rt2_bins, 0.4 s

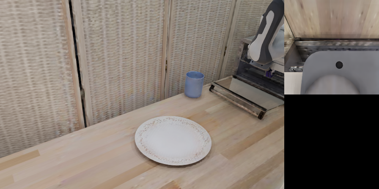R 419 -491 115, 2 -38 -93, 100 0 2, 0. Camera -91 517 566, 73 -47 -50, -54 -84 1

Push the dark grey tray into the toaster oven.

0 128 123 129 128 128 128 255
